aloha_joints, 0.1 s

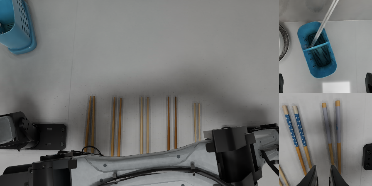R joints 98 129 122 -82 0 -75, -63 125 103, 0 1 -100, 11 99 1, 17. L joints 12 78 98 -84 6 12, 278 352 294, 45 -2 -89, -2 -100 1, 98. Camera -2 6 712, 18 1 -98, 2 -100 -1
[0.215, 1.360, 1.708, -1.467, 0.112, 0.209, 1.00, 1.717, 2.258, 2.125, -1.432, 0.003, -1.312, 0.17]

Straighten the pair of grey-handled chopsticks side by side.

[0.215, 1.360, 1.708, -1.467, 0.112, 0.209, 1.00, 1.758, 2.369, 2.243, -1.450, 0.001, -1.307, 0.18]
